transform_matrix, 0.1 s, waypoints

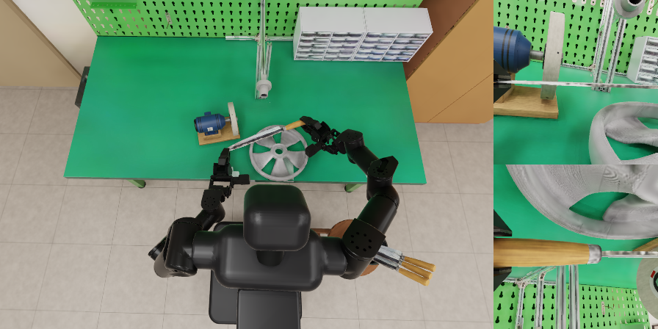R 628 -195 94, 68 64 -35, 30 19 93, 31. L 465 173 82, 97 -10 -21, -23 -16 -96, 3. Camera -11 52 1283, 32 2 -95, 4 -100 -1
right matrix: -0.665 0.302 0.683 0.628 0.745 0.195 0.638 -0.195 0.060 0.933 -0.354 0.094; gripper: 0.031
left matrix: -0.058 -0.226 0.972 0.465 -0.983 -0.158 -0.096 0.173 0.175 -0.961 -0.213 0.082; gripper: 0.003

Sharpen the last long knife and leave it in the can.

right matrix: -0.578 0.381 0.721 0.583 0.806 0.127 0.579 -0.094 0.129 0.916 -0.381 0.182; gripper: 0.000
left matrix: -0.162 -0.222 0.962 0.457 -0.980 -0.075 -0.182 0.290 0.113 -0.972 -0.206 0.185; gripper: 0.000
